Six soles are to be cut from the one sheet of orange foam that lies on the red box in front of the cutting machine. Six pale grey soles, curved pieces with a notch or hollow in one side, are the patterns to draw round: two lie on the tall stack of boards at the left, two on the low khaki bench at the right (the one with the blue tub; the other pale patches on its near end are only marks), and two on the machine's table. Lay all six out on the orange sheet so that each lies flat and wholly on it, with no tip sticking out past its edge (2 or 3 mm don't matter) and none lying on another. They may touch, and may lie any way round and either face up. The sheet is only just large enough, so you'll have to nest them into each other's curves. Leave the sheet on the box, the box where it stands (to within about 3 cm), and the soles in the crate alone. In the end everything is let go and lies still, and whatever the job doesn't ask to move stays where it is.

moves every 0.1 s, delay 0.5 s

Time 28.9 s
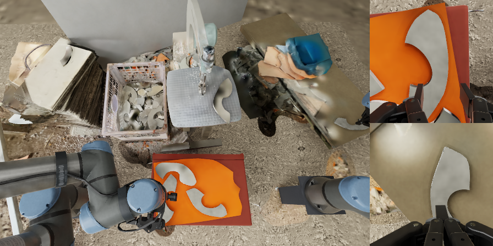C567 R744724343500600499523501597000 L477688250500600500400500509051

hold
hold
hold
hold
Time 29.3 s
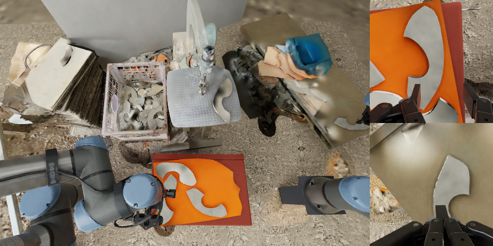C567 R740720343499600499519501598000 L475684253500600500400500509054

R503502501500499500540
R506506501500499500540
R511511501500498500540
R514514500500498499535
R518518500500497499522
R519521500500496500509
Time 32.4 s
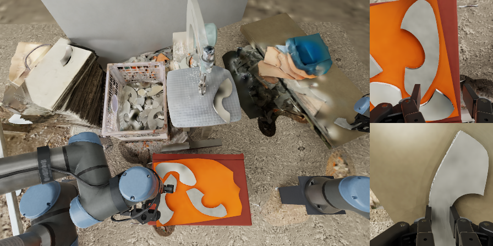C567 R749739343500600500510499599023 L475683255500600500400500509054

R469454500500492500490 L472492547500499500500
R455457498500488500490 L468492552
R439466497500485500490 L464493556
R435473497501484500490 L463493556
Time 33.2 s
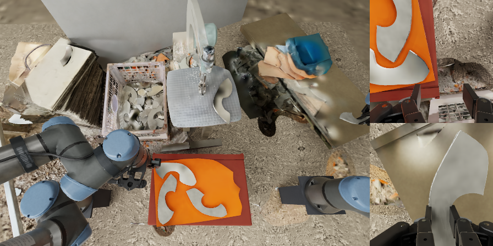C567 R736716343500600500499500600023 L462679279500600500400500508054

R431480495500483500490 L459494554
R431480494500482500490 L458495555
R431481492500482500490 L458495554
R431481490500482500490 L457495555
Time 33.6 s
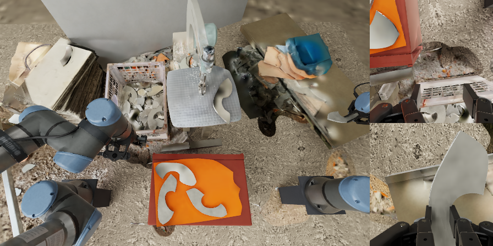C567 R711708342500600500478500597023 L448677300500600500400500508054

R431482488500482500490 L457495554
R431482486500482500490 L456496553
R432482484501481500490 L456496553500499500500
R433483482501481500490 L456496553
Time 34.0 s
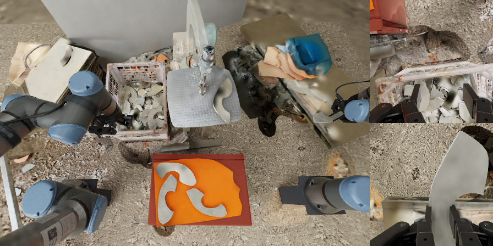C567 R686700340500600500456500590023 L433675320500600500400500507054

R433483479501481500490 L455496553
R434484477500481500490 L455496553
R435484474500481500490 L455496552
R435485473500480500490 L455497552
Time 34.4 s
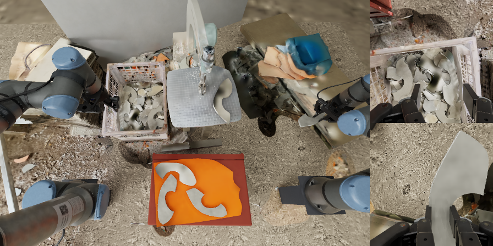C567 R660694336500600500436500577023 L418674340500600500400500507054

R435486470500481500490 L455497551
R436486468500481500490 L454497552500499501500
R438487464500481500490 L454497552
R439488462500480501490 L454498551
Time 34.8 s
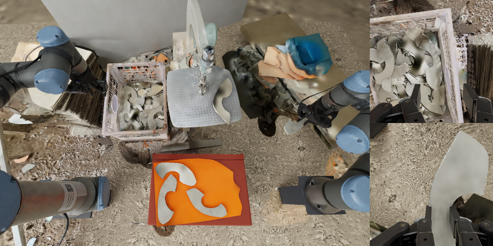C567 R636688328500600500419500559023 L402673359500600500400500507054

R442489458500480501490 L454497551
R443490456500481500490 L454497551
R445491453501481500490 L453497551
R446493452501481500490 L454498551
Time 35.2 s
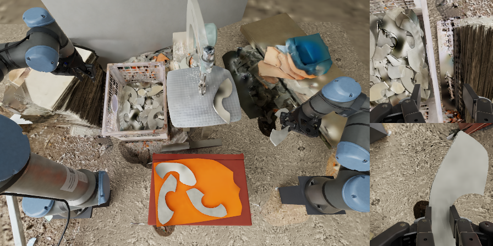C567 R612683317500600500407500538023 L386672379500600500400500506054

R449494449500481500490 L454497551
R450494447500481500490 L454498551500499500500
R453495444500482500490 L453498551
R455496443500482501490 L453498551
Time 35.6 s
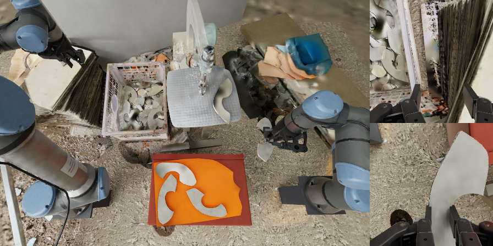C567 R590679302500600500401500513023 L370671398500600500400500506054

R459504444500483500490 L456506548
R462510446500484500490 L459514545
R472525459500488500490 L469528533
R480535472500492501490 L478534524
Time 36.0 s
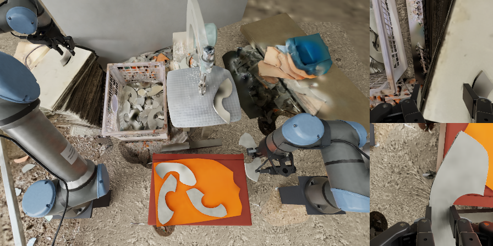C567 R572677283500600500401500489023 L354670417500600500400500505054

R491539488500496500490 L489536511
R495534494 L493530507
R499523499 L497522501
R499517499 L498516500
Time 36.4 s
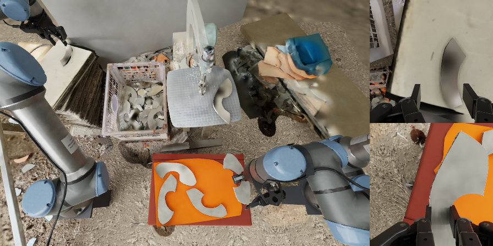C567 R557679264500600500405500468023 L339673435500600500400500505054

R500507499 L499508499
R500504500 L498504500
L499501500
hold
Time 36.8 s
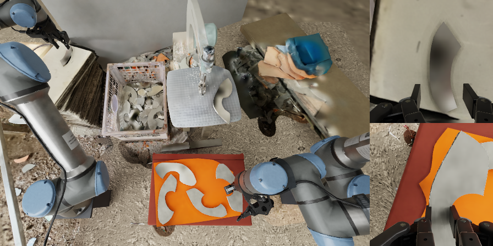C567 R553691259500600500407500463023 L335685439500600500400500505054

hold
hold
hold
hold
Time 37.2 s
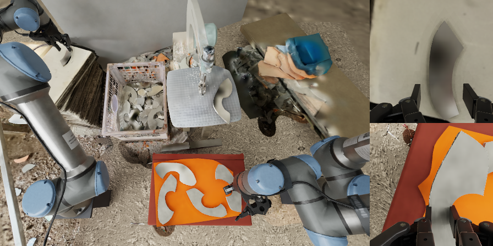C567 R553694258500600500407500463023 L335688439500600500400500505054

hold
R499503500 L499502498499499500500
R499507501 L499505497
R499512501 L499509497
R499515501 L500512497
R499517501 L500513498
R499517501 L500514499
R500514501 L500511500
R500511500 L500510499
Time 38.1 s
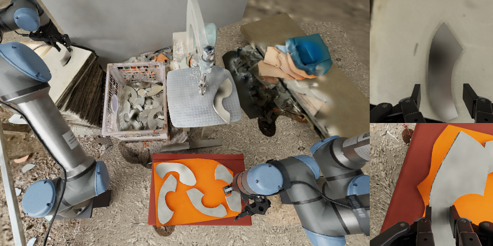C567 R553696259500600500407500463023 L334689439500600499400500504054

R500507500 L500506499
R500505500 L500505499
R500502500500499500514 L500502500500499499460
R500501500500499500514 L500502500500499499460
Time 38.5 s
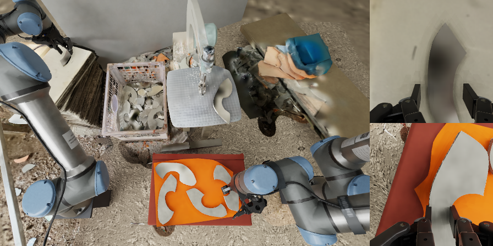C567 R553702259500600500407500463023 L334693438500600499400500504054

R500500500500499500514 L500501500500500500460
R500501500500500500507 L500501500500500500460
L500501500500500500469
L501500500500500500469
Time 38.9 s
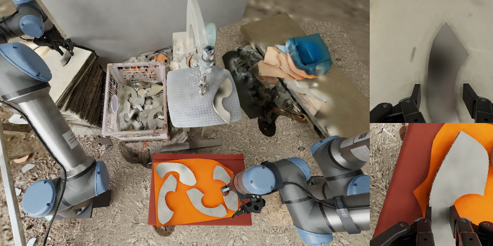C567 R553704259500600500407500463023 L334695438500600499400500504054

L500500500500500500469
hold
hold
hold
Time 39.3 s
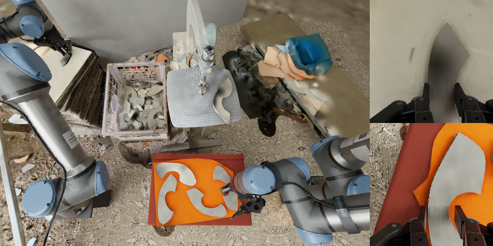C567 R553704259500600500407500462037 L334695438500600499400500504031

hold
R500498500 L500495500
R500495500 L500490500
R500491500 L501478500
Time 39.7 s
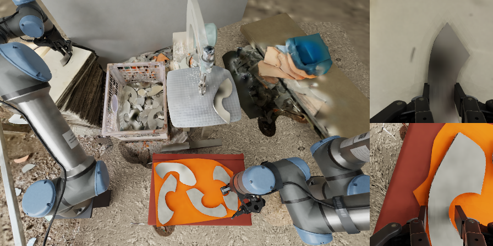C567 R553705259500600500407500462037 L334695438500600499400500503031

R499487500 L501469500
R499483500 L505459494
R499480500 L510455489501499500490
R499475501500500501516 L524460473501496500490
R499472502500500501516 L535470460500494500490
R498470504500501501515 L545484449500493500490
R499471505 L546492448500493501490
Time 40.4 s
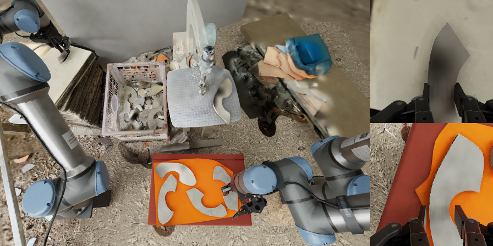C567 R553702259500600500407500462037 L334688438500600499400500503031

R499471507 L547499446501493501490
R499471508 L546498446501493501490
R498471511500501500500 L547499445501493500490
R499472512 L547499446500493500490
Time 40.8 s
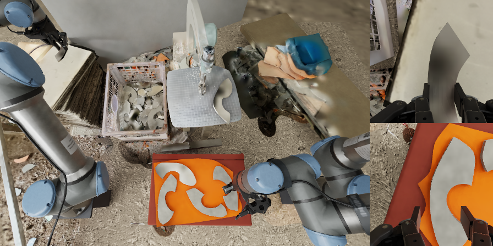C567 R553693259500600500407500463052 L343676427501600499400501498031

R499473513500502500500 L547499446500493500490
R499473513500502501500 L547499446500493500490
R499473514 L547499446501493500490
R499473515500502501500 L547500446501493500490
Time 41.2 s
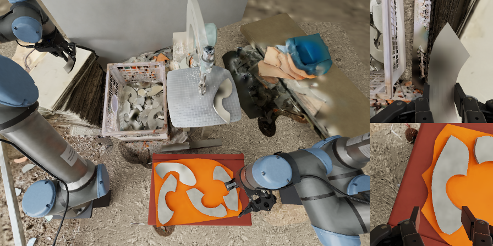C567 R553683262500600500407500464053 L360675407500600499401500489031

R499473515 L547500446500493500490
R499474515500502500500 L547499446500493500490
R499474515500502500500 L547499446500493500490
R498474515 L547500446501493500490
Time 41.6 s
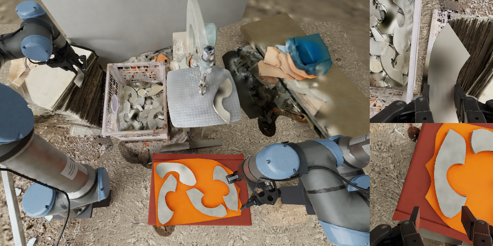C567 R553673267500600500406500466053 L377675386500600499402500480031

R498473515500502500500 L547500446500493500490
R498474516500502500500 L547500446500493500490
R498475517 L547500445500493500490
R497476517500502501500 L547501445501493500490
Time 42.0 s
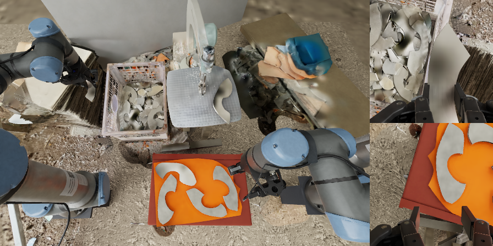C567 R553664272500600500405500468053 L394675366500600499404500471031

R496477518 L547501445500493500490
R495478519500503500500 L547501445500493500490
R494479520 L547500445500493500490
R494479520500503500500 L547500445500493500490
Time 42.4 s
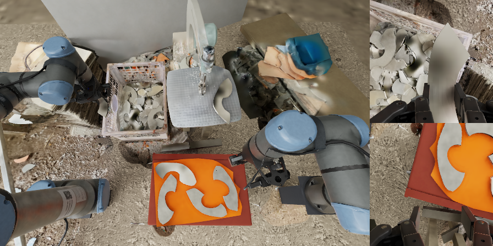C567 R552655278500600500404500471053 L411675346500600499407500463031

R493480521 L547501445500493500490
R493481521500502500500 L547501445500493500490
R491483522500502500500 L547501444500493500490
R491484523 L547500445500493500490
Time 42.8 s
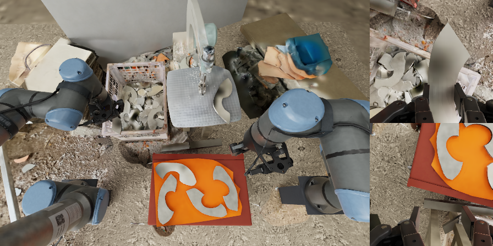C567 R551647285500600500404500474053 L428676325500600499411500454031

R490486524500502500500 L547501445500493500490
R489487524500502500500 L547501446500493500490
R488489524500503500500 L547500446500493500490
R488490524 L547500446500493500490
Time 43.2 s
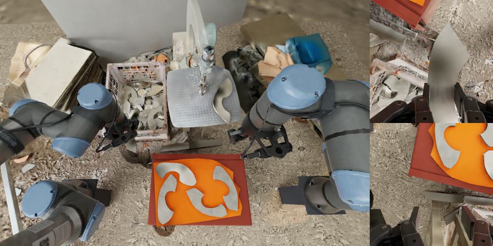C567 R549640293500600500403500476053 L445676305500600499415500447031

R487491525500502500500 L548500446501493500490
R487492525500502500500 L548501446501493500490
R486494525 L547501446501493500490
R486496525500502500500 L547501446500493500490
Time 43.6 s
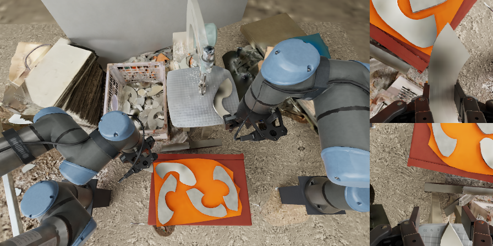C567 R545635301500600500402500479053 L461676284500600499421499439031

R485498524 L544507448500494499490
R485499524500502500500 L542515451500494499490
R487501520 L531528463500496500490
R489502518500502500500 L523535474500497500490
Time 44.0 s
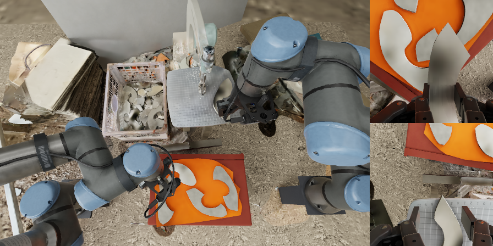C567 R540632310500600500402500482053 L478677264500600500427500432031

R492504513 L512536487
R493506510 L506533493
R496506505 L501524498
R498505503 L500517499
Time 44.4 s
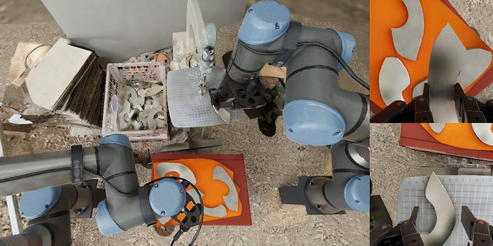C567 R535631319500600500401500484053 L494681245500600500432500427031

R500503501 L500507500
L500503500
hold
hold
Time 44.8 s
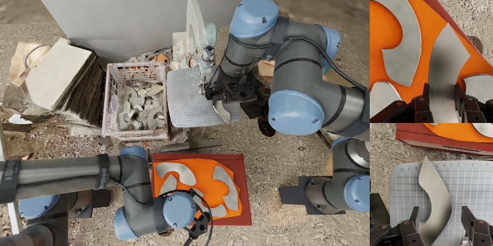C567 R533633324500600500401500486053 L498693240500600500433500425031

R499504500 L501505499500499500490
R498508501 L502509499
R498514501 L502516499
R498517501 L501519499
